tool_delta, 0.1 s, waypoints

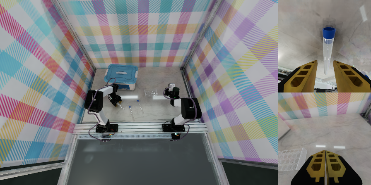R 280 877 559, -17 44 88, 98 13 12, 0. L -232 941 413, 14 97 -19, 69 4 73, 36. Camera 963, -1 86 51, 100 2 0

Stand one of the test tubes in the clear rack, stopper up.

R499500500501500500500 L503505510496496501501
